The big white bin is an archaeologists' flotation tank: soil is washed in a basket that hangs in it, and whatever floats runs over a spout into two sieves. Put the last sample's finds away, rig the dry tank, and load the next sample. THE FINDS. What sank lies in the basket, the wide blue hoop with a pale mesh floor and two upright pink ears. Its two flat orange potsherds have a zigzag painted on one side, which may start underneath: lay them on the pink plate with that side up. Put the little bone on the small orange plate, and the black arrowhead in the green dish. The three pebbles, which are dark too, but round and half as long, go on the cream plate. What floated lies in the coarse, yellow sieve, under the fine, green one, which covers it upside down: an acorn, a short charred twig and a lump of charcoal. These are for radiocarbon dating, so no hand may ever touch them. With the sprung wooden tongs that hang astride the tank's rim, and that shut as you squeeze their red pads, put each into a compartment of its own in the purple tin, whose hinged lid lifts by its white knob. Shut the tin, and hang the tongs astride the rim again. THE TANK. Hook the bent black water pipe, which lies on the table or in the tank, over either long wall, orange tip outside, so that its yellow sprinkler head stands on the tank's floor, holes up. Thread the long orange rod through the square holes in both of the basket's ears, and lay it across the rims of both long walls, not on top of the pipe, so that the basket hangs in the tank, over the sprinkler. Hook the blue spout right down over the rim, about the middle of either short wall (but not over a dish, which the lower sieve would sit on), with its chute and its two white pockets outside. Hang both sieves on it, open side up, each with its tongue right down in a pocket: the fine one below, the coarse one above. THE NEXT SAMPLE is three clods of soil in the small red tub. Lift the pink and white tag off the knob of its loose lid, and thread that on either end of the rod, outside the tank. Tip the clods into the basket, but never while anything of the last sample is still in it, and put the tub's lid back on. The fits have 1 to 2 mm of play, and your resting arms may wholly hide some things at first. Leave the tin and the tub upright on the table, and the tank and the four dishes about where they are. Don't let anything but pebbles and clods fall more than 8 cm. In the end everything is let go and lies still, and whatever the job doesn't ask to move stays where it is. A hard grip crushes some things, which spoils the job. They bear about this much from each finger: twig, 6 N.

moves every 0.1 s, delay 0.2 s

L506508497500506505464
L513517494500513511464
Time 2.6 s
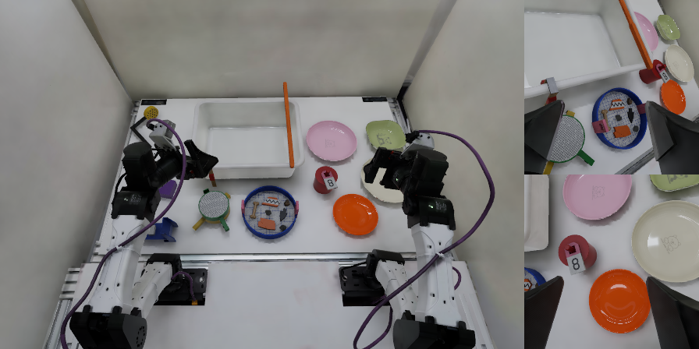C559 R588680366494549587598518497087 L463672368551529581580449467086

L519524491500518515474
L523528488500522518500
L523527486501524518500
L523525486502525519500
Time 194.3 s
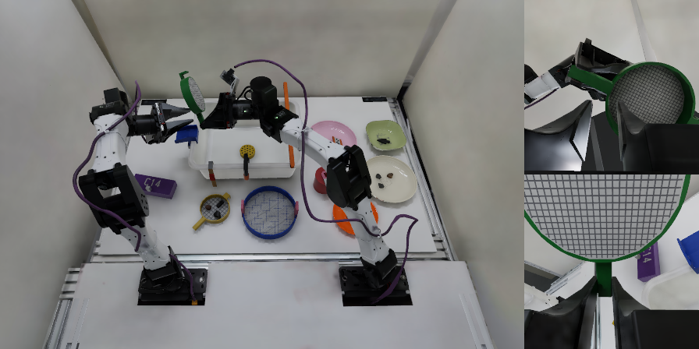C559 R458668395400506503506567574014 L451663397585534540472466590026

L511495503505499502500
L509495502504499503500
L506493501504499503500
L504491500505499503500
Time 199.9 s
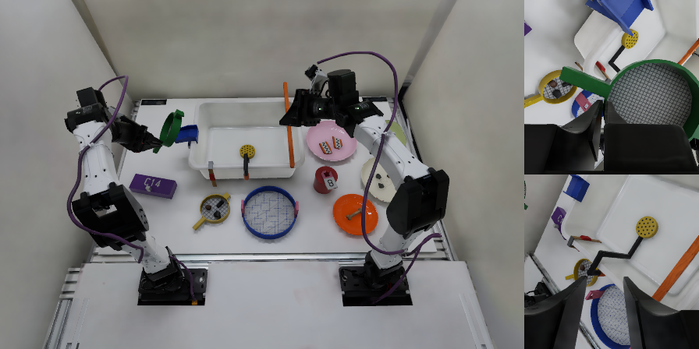C559 R521670401425547547566554552039 L424681386530581551548441565003

R536523480493505487500 L468517493504504520498
R539522477493505487500 L464518494504504521498
R540521475493505486500 L461519496504505522498
R535521475493504487500 L464516496504504521498
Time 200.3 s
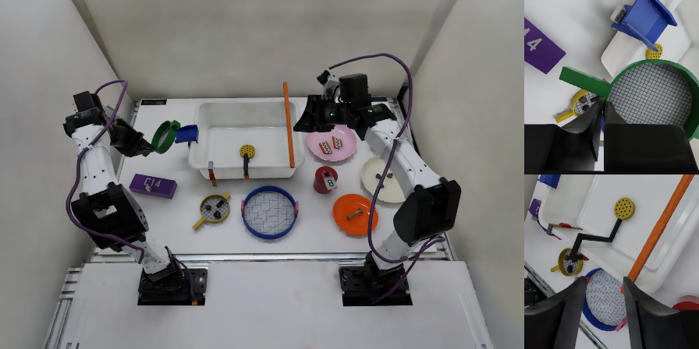C559 R531673397434555550575548546039 L417686385519583552562449560003

R525517481494502490500 L460519499504505522498
R513515487495500493500 L458522501504505524498
R507515491495499495500 L460520501504504522498
R504514493496499496500 L458523504504504523498
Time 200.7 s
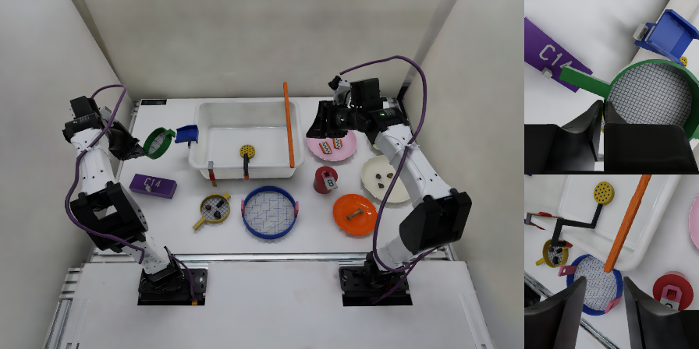C559 R540675393441562552581543540039 L408691386509584554573458554003

R504513494496499497500 L457524508504504524498
R503512494497499497500 L461523508504503521498
R503510495497499498500 L463525511503502520498
R501507496 L463527514503501520498
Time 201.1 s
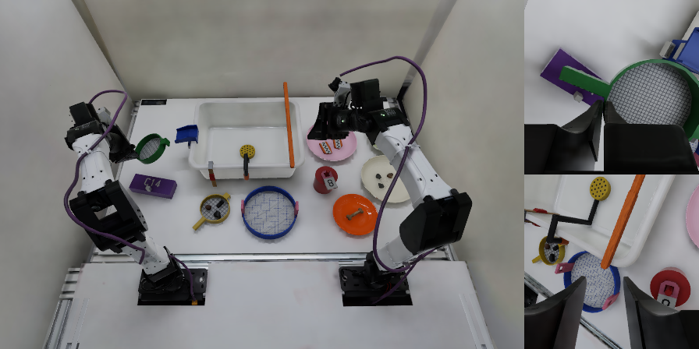C559 R541676392443564551582541540039 L399698387497582557582470548003

R501502499 L466530517502501519498
L470531518502501518498
L475528520502501516498
L480525522503500515498
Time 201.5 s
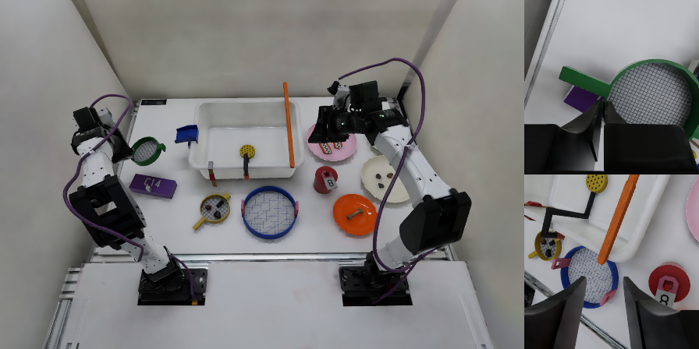C559 R542678391444566549582541540039 L391705392487580559588481544003

L488524524503501513498
L494524525503500512498
L499525527502500511498
L502525528502499510498
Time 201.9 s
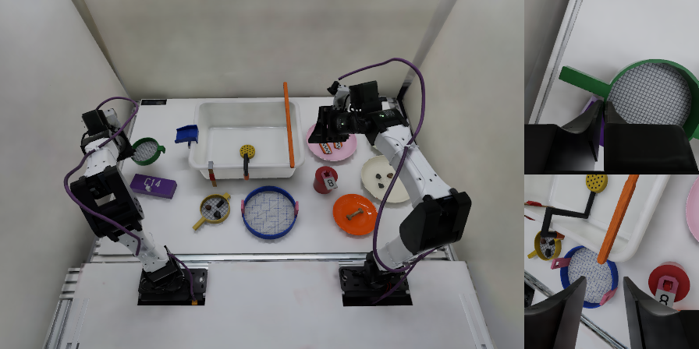C559 R542679391444566549582541540039 L388712399481577561590490542003

L504522525501499508498
L504517522501498506498
L504511518502497505498
L505507518503496505498
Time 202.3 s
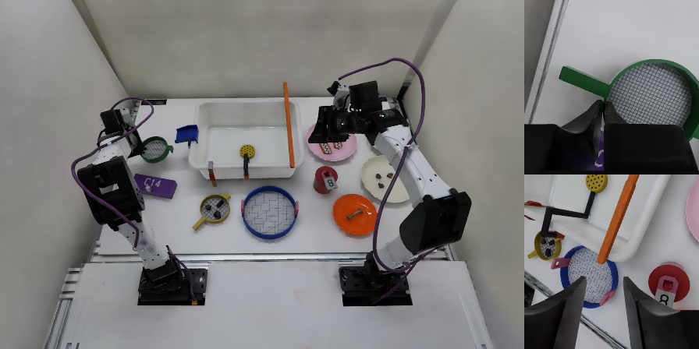C559 R542679391444566549582541540039 L392720407479576562593495537003

L507503515504495504498
L508502511504495504498
L504501507503494503498
L503502503503494503498
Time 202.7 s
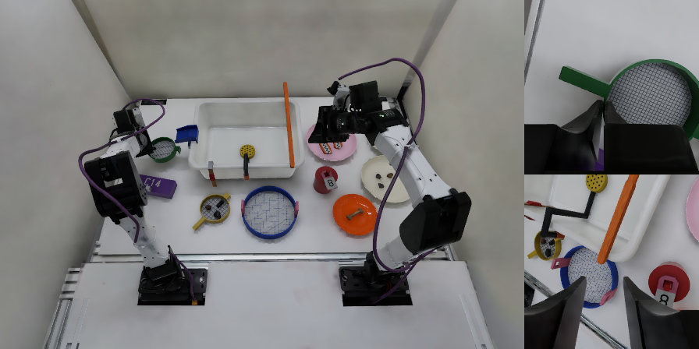C559 R542679391444566549582541540039 L397724411479576561593497536003

L502504499501494502498
L502505497501495502498
L503506495500495502498
L504506494500495502498
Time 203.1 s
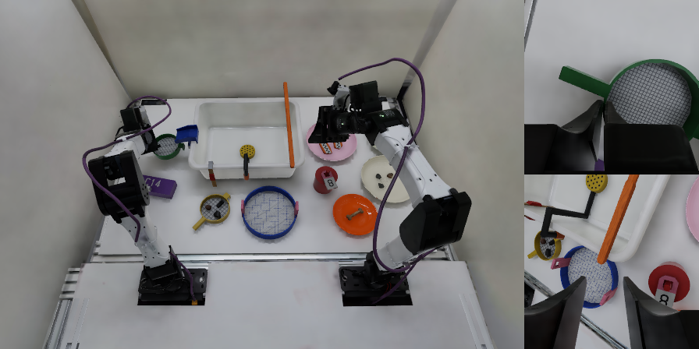C559 R542679391444566549582541540039 L400723414478574563593497536003

L502505494500495502498
L500504495501495502498
L499503495501495502498
L497502495501495502498
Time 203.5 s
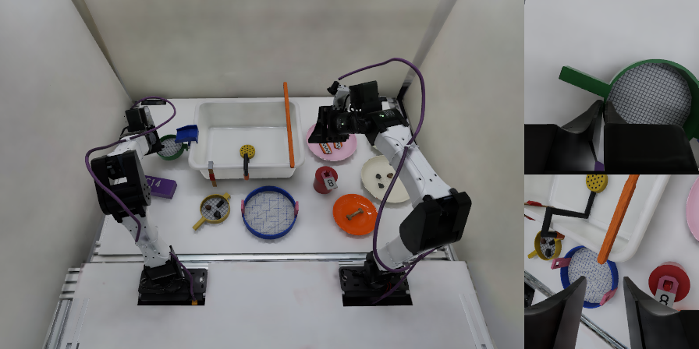C559 R542679391443566549582541540039 L403725414478575563593497536003

L496501495501495502498
L495500495501496502498
L494501495501496502498
L494500495501496502498
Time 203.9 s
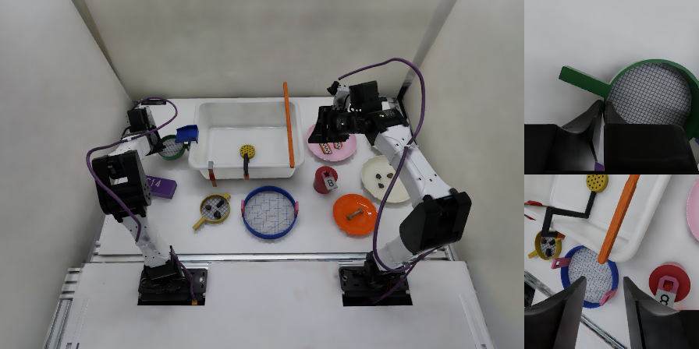C559 R542678391443566549582541540039 L403725414478575563593497536003

L494501495501496502498
L495500495501496502498
L496497498501497502498
L496493500502498501498
L498491502
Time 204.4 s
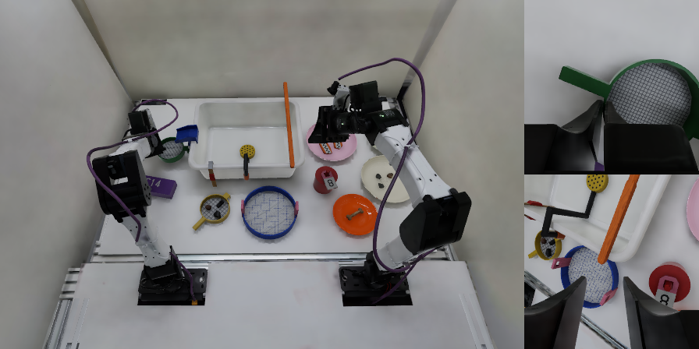C559 R542678391443566549582541540039 L403727412476576561592498539003

L499492502
L499493501
L500497501
hold
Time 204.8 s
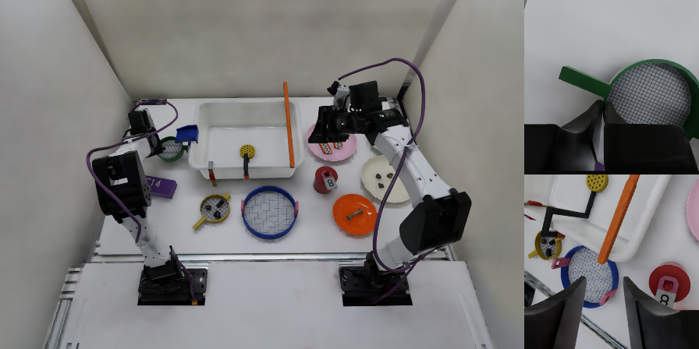C559 R542678391443566549582541540039 L402726413475574562592498540003

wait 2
L503501499498498499498
L505501498497496499498
L508501497496496499498
L510501497496497499498
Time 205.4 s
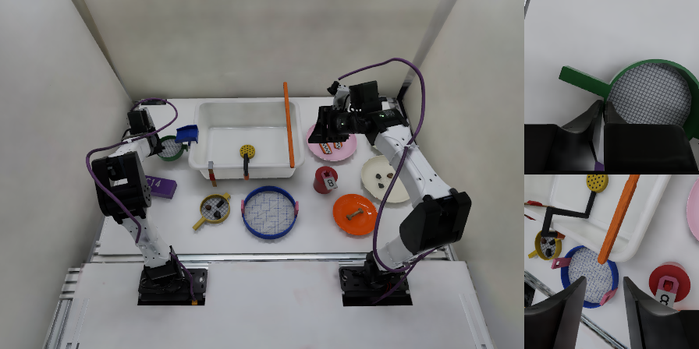C559 R542678391443566549582541540039 L402725413474574562591498541003

L511499499497499499498
L510498500
L509497501
L508496501
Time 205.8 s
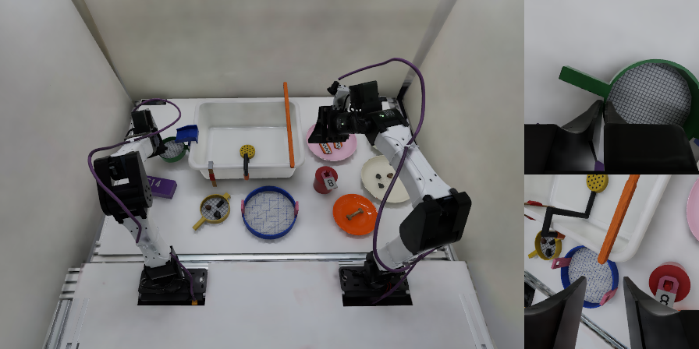C559 R542678391443566549582541540039 L405726412473576560590498543003

L508496501
L508497501
L507497501
L508497501
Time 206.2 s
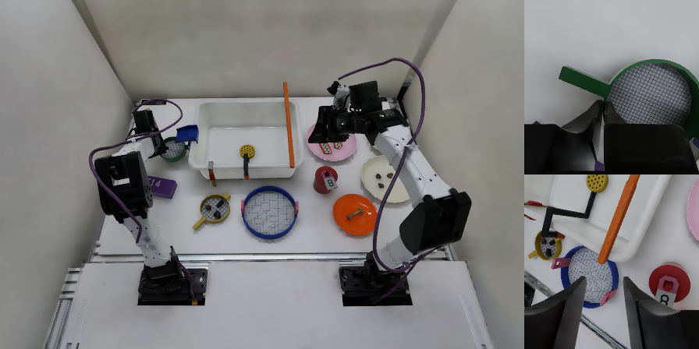C559 R542678391443566549582541540039 L405726412472576559590499544003

L507497501
L507497501
L507496502
L506497502
